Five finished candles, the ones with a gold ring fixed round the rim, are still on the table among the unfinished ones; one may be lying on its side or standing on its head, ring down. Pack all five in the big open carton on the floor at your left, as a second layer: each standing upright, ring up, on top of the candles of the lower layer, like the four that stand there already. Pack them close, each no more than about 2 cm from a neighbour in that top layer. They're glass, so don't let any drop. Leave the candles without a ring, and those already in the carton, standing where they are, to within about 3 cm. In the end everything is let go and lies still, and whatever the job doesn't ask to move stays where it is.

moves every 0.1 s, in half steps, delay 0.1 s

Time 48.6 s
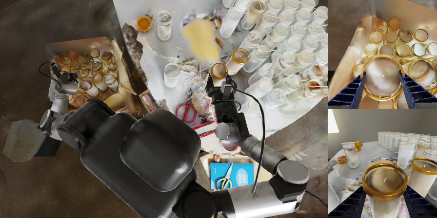C579 R560718338490514599599500510067e593660225 L347809362464578552582500557066e391714277

L495526504
L498504507
L496492511
L497492510
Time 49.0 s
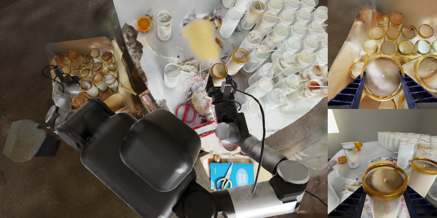C579 R560718338490514599600500510067e593660225 L347815361464578551582501558066e394716281

L496494508
L498494507
L499496506
L500496503
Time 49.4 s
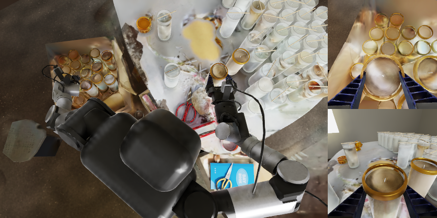C579 R560718338490514599600500510067e593660225 L347814362464578551582501557066e394716281

hold
hold
hold
hold
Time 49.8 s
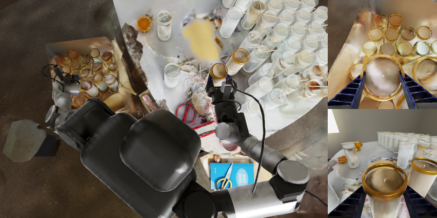C579 R560718338490514599600500510067e593661225 L347814363464578552582500557066e394716281

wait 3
R500516497497500500490 L512512499
R500534497496500501490 L520524497
R500540497 L524532499
R502536496 L518530501
R502520496 L510526500
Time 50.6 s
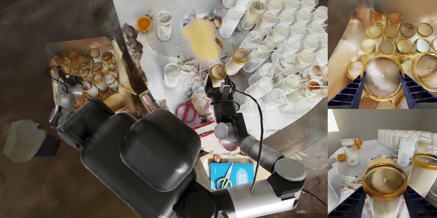C579 R560722338490515598599500510067e592663226 L350818362463577552582501557066e397718283

R502512496 L507522500
R500506497 L503512500
R499506496 L503506500
R499506496497502500537 L505506496
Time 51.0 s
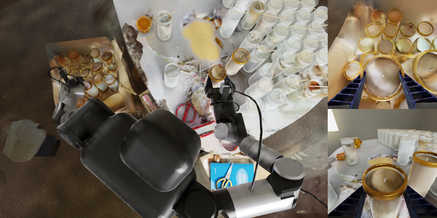C579 R560724338490515598600500510067e592664227 L350821363463577552582500557066e399719286

R499508496497500500537 L505506496
R498508497498498501530 L505506496499500498518
R501512494497500500510 L505506496499500498518
R502510496 L504506495499500498514
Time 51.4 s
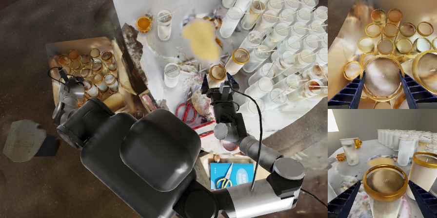C579 R560723338490515598600500510102e592664227 L351821363464577552582500557074e399719286

R500506497 L502502496
hold
hold
hold
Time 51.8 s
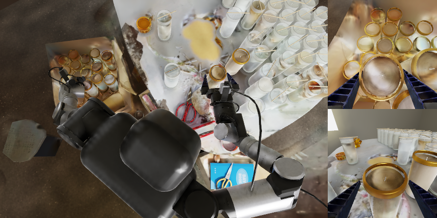C579 R560724337490516598600500510102e592664226 L351821362464578552582500557082e399719286

hold
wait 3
R501490482 L504488495
R503480460 L509474488
R507474452493498500500 L510466487
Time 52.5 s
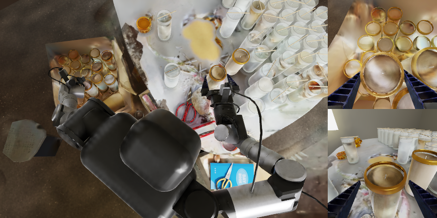C579 R560723335490516598600500510102e593662224 L352820361464578551582500558082e398719283

R506476455484496499500 L510464490
R510482473472492496500 L523454490500506500500
R509492488460488493500 L536446488497510500500
R526476485462492493500e468386501 L564428492496522498500
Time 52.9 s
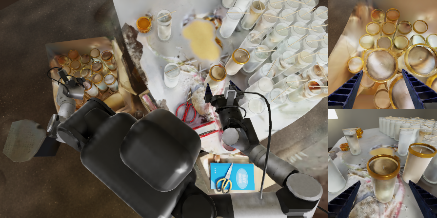C579 R562722326487534593599501514102e593649216 L355812358465579551583500556082e395717271

R542468473467498492500e461386494 L589414495495534496500
R568458451473508490500 L602410499492542496506
R578446434478514494500 L606410501492544496506
R582442423483518498500 L608410501492542499507e468452487
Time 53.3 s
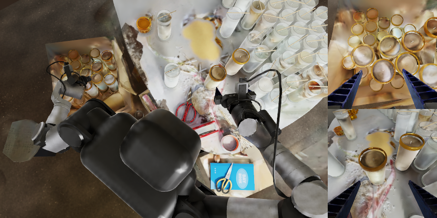C579 R572716318489556582599501512102e585628212 L374795356481582553594500534085e387708262

R581440421488520497500 L609412498492540499500e472460499
R583438417490522497500 L608408504493534498506
R583436415492522499500 L604410502493530500505
R583436415493524500500 L606408501496526501500
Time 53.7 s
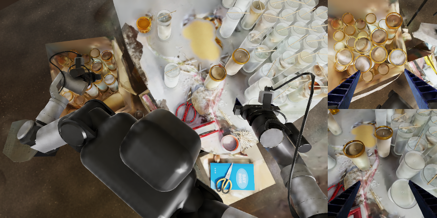C579 R589704300502565576600500497102e576615197 L396777355496586550600500509093e380699263

R586436415493524500500e464492419 L604406499496522501500
R583440420493522500500e472504426 L604406499496516501500
R579442425494520499500 L607404502497512500500
R557454447496516498500 L606404501500510500500
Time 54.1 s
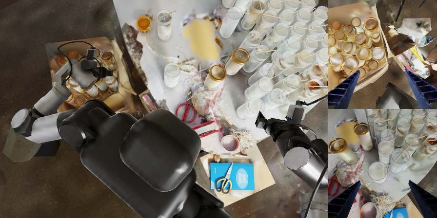C579 R606693282513570570598501481102e568612183 L417758354501589545600500497095e377694274

R539468466499510498500 L604402502502508499500
R518484484e496504485 L604406499502510499500
R506492498 L603408500503512500500
R498496501 L605412493503516500500e537412635
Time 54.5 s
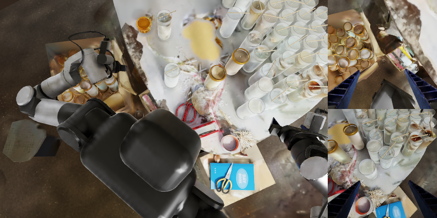C579 R613687276518571568597500475102e565612179 L438739353504590544600500492095e381689297

L608410494506520501500e544376625
L608416491508528501500
L613418487510534497500
L616428481514546495500e551360542
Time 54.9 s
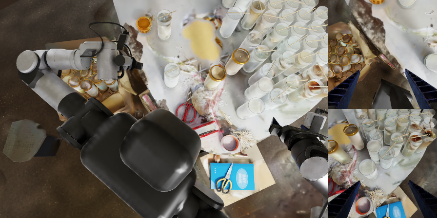C579 R613687276518571568597500475102e565612178 L461722350512589545597500475095e391669321

L618432481518554494500e550404533
L615448476515550496500
L631456471512548493500
L638468471511538492500
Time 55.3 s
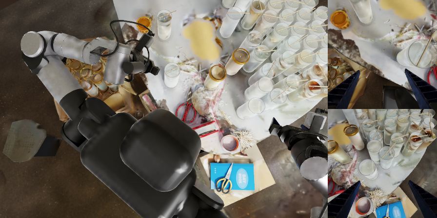C579 R613687276518571569597500475102e565612178 L486710345531583545582500443095e405657331

L636480471507530492500
L636490471504522495500e631514531
L634498475505514496500e632500519
L631506474503510498500
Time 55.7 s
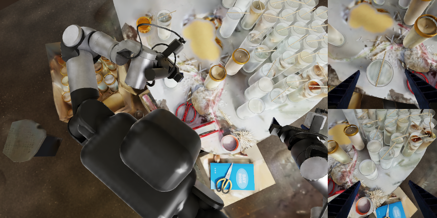C579 R613687276518571569597500475102e565612178 L515707339544579542569500428095e432666341

L625512476502506499500
L604510482
L582508486e572476486
L570506490502502499500e555470486
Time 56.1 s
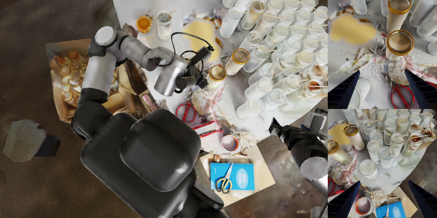C579 R613687276518571569597500475102e565612178 L539709333547578540566499425095e455668339

L565502493
L557504492
L550504493502502499500
L526502498e520486493
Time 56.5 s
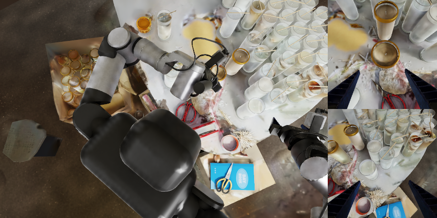C579 R613687276518571569597500475102e565612178 L552710331548578540565499424095e465665337

L507498502e506484498
L500496507
L501498504
L501498504
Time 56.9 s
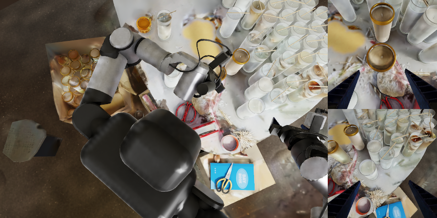C579 R613687276518571569597500475102e565612178 L554710330549578540564500423095e467664336

L501498504
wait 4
L512516509
L522534519
L526548521
L528552524
L526546521
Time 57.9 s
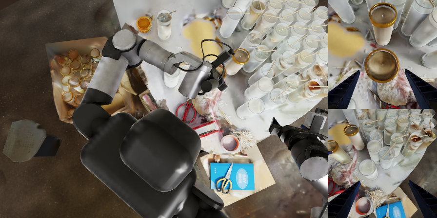C579 R613687276518571569597500475102e565612178 L559716335549577540564500423095e468667335

L522540519
L512522509
L501510502
hold
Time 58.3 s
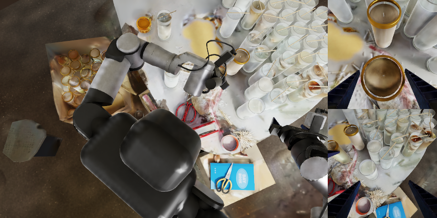C579 R613687276518571569597500475102e565612178 L562722338549577540564500423095e470670334

hold
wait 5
L500500500500500500460
L500500500500500500460
L500500500500500500460
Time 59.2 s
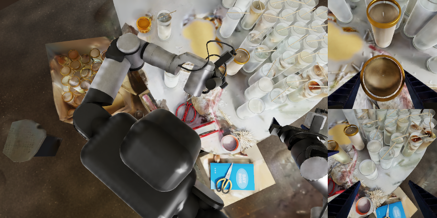C579 R613687276518571569597500475102e565612178 L562723338549578540564500423074e470670334

L500500500500500500460
L500500500500500500460
L500500500500500500460
L500474500
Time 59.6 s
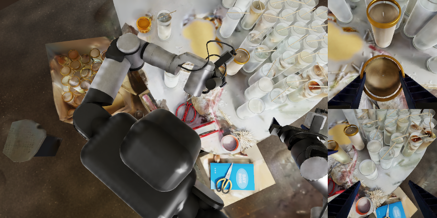C579 R613687276518571569597500475102e565612178 L562723338549578540564500423066e470670334

L498448501
L485410524
L468388547502502496490
L440396563503498498490
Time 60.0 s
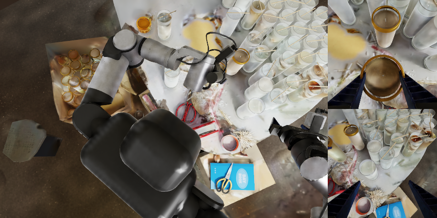C579 R613687276518571569597500475102e565612178 L559713340547579539564500423066e467665336

L425410564502496496490
L404432565502488496490e414480522
L389446566502480496490e409486516
L383462561502476499490
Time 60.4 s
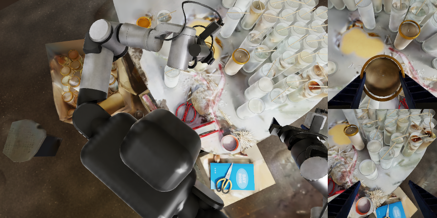C579 R613687276518571569597500475102e565612178 L540697354545578543569500427066e451658340

L383466561502474499490
L382472556500472497490
L381474557503470498490
L375480554503470498490
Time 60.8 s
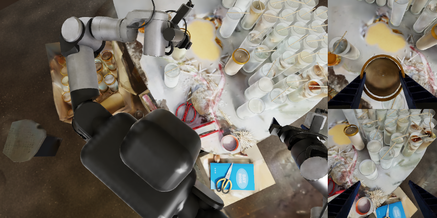C579 R613687276518571569597500475102e565612178 L515692366535579551582500443066e431654340

L372486549502468499490
L368494541502464499490
L368502531502462499490
L366516518503460500490
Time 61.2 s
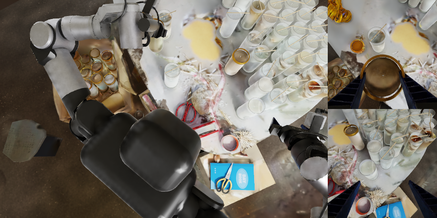C579 R613687276518571569597500475102e565612178 L487692376521579558594500465066e411648333

L366524508503458500490
L368536494503458500490
L368544487501458502490
L372552473500458503490
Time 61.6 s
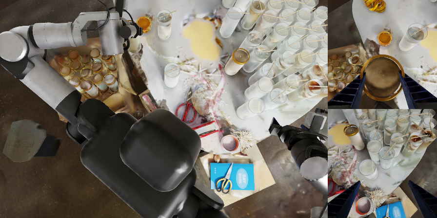C579 R613687276518571569597500475102e565612178 L459699376503578562600499497066e396637318

L375556467501456502490
L383564458501458502490e495446444
L384568452500458503490e506454458
L387570447498460504490
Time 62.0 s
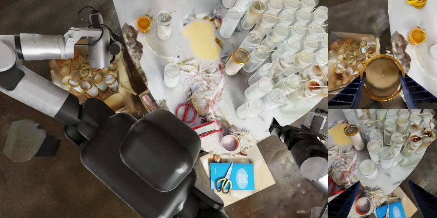C579 R613687276518571569597500475102e565612178 L433712369483578560596499529066e391627306

L389570446500460503490
L389572446500464503490
L389574446498466501490
L389576446498470501490
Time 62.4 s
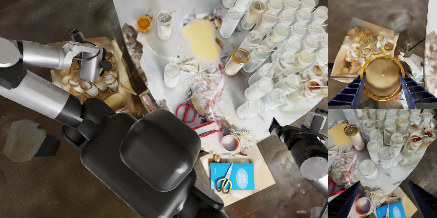C579 R613687276518571569597500475102e565612178 L411727358466578553584499555066e392624303

L389576449500474503490
L387580447497478502490
L387580450497484502490e502526529
L394576455500494503490e498534531
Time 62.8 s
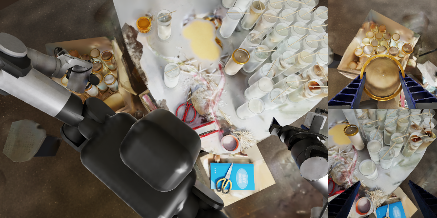C579 R613687276518571569597500475102e565612178 L389744348459578547573499568066e391628306

L400572460498502504490
L405576464498508504490
L408578471501512504490
L417592473498512504490
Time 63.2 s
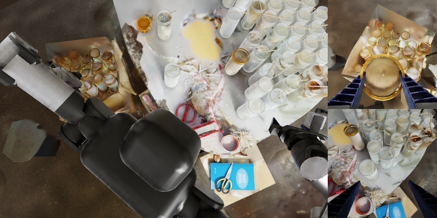C579 R613687276518571569597500475102e565612178 L371761341461578548576498565066e390639313

L423602478499512506490
L445596487501510504490
L458586494502506503490e483594490
L475590504e482592479
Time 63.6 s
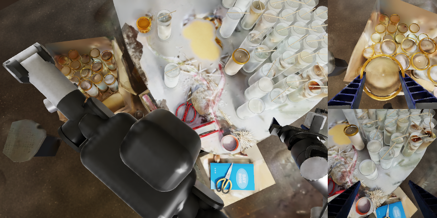C579 R613687276518571569597500475102e565612178 L360783336464579550581500558066e388661318

L482598503
L491598504
L490596510
L490572510
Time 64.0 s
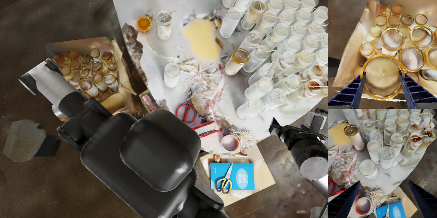C579 R613687276518571569597500475102e565612178 L358805335465579550582500558066e387681314

L490550510e502550473
L490520513e496522481
L492500509
L492492509
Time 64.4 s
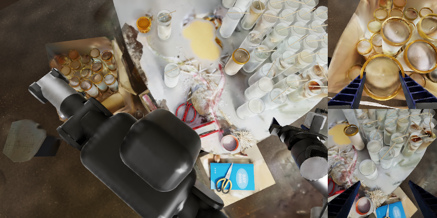C579 R613687276518571569597500475102e565612178 L358815336464579551582500558066e388692310

L493494508
L493494508
L495494506
L496496505
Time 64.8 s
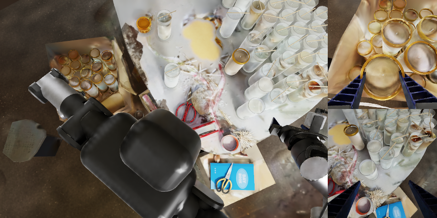C579 R613687276518571569597500475102e565612178 L357814336464578551582500558066e388692310

hold
hold
hold
L514506499
L529512498
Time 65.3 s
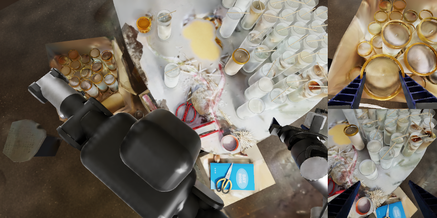C579 R613687276518571569597500475102e565612178 L357814337463578551581500558066e388692310

L545520496
L546520495
L538522497
L532526499
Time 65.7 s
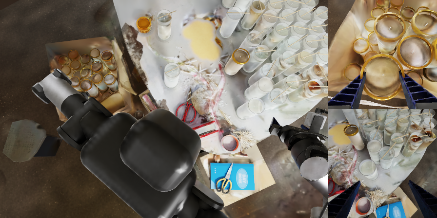C579 R613687276518571569597500475102e565612178 L364817336463578551581500558066e390694310

L517522500
L508518504
L504512502
L506506501
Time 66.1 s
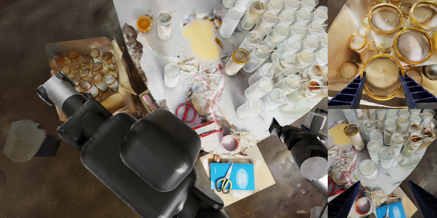C579 R613687276518571569597500475102e565612178 L366821336463577552581500558066e392698309

L504504499
L504504499
L506504498499502498518
L506504498499502498518
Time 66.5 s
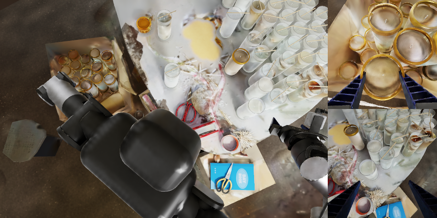C579 R613687276518571569597500475102e565612178 L366821336463577552582500558067e392699309

L505502496497500500514
L503502498
hold
hold
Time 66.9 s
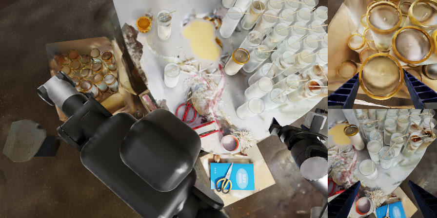C579 R613687276518571569597500475102e565612178 L367821336464578551582500558082e392698310

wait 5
L506482491
L512462483
L523450480
L532444479499502498500
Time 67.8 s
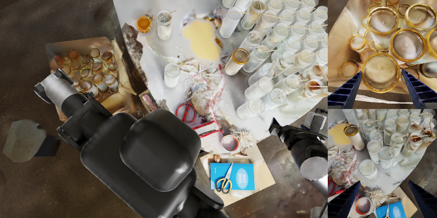C579 R613687276518571569597500475102e565612178 L368816335464578551582500557082e391693312

L558426497499504498500
L577412512498506497500
L594406525498508494505e490418520
L596404528496508495505e494418515
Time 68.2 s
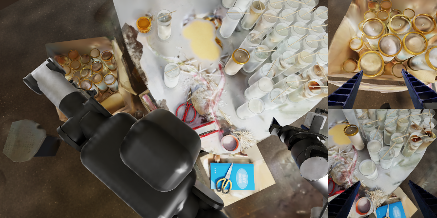C579 R613687276518571569597500475102e565612178 L380799335466578552584501554083e389680317

L597404529496508495507
L601404534498510494505
L602404536498510494507
L602404539499510496505
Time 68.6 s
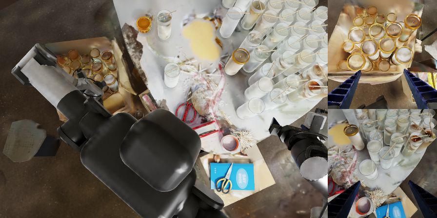C579 R613687276518571569597500475102e565612178 L399779342470580551587501549091e389663320

L603404540499510496500
L606406541498512494500
L608406541499514496500
L610408543501514494500
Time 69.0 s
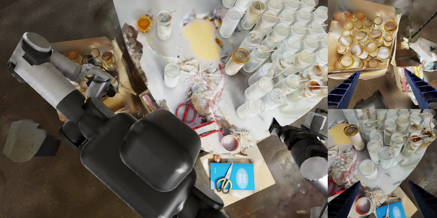C579 R613687276518571569597500475102e565612178 L418759349475582551591502542094e393651322

L612410543501516494500
L612412543500516497500
L622420539499518496500
L624424539501520494500
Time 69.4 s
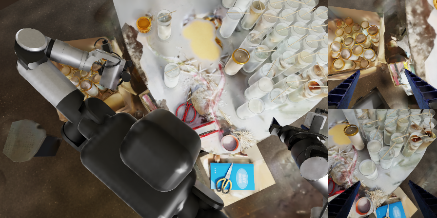C579 R613687276518571569597500475102e565612178 L441741356481584551595502531094e397650325

L618438534501522494500e544568542
L612452529500522497500e552572543
L613464517498522497500
L626460518498528497500
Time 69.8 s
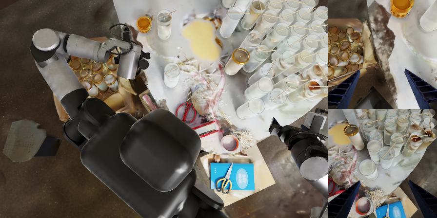C579 R613687276518571569597500475102e565612178 L465730362492585553599501514094e407661333

L630466510499532498500
L635468506499536498500
L637474499499540498500e588498521
L635476496498540497500e585488513
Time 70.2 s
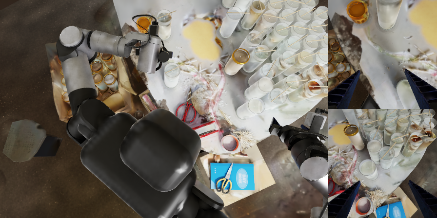C579 R613687276518571569597500475102e565612178 L493723363506585552599500488094e426667340

L634480489499542498500
L636480488500542497500
L636482485502540496500
L636480485503538498500
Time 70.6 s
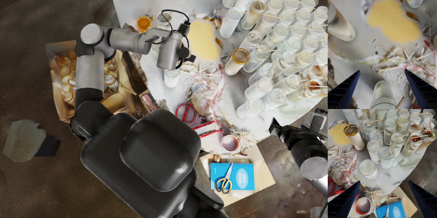C579 R613687276518571569597500475102e565612178 L522719361524585546590499456094e444667341

L637480482505538496500
L636478485506536495500
L634480485506536495500
L634480485507534492500
